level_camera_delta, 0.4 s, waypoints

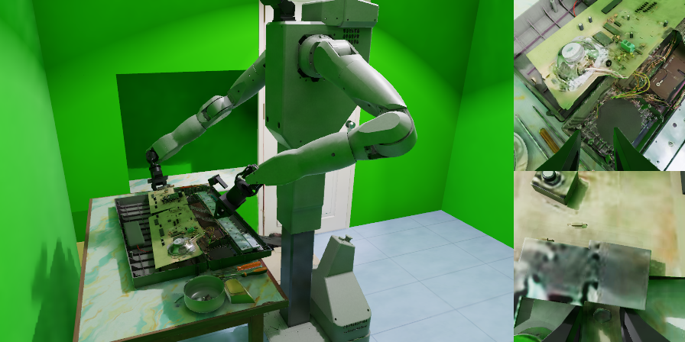R -481 778 1767, 29 80 -53, -93 9 -37, 30. L -132 591 1184, -59 76 27, 41 0 91, 27. Base. Camera 791, 0 34 94, 100 0 0

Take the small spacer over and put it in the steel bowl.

R503500503500498499479 L500500500500500500501 B500500500
